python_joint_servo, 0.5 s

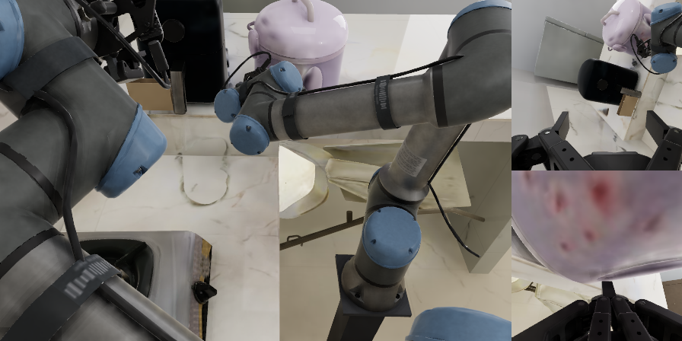R joints -106 -83 -121 -108 37 71, 164 -713 74, -61 -65 -45, -57 -3 82, 0. L joints -118 -116 -40 -73 34 113, 470 -344 490, -7 -91 -42, -30 42 -86, 88. Camera 279 197 761, 1 -69 -73, -100 -2 0
right.servo_j([-1.856, -1.446, -2.108, -1.886, 0.645, 1.238])
right.gripper.move(0.000)
left.servo_j([-2.057, -2.025, -0.697, -1.269, 0.585, 1.973])
left.gripper.move(0.088)

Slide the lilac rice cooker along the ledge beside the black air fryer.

right.servo_j([-1.878, -1.456, -2.101, -1.861, 0.631, 1.210])
left.gripper.move(0.087)
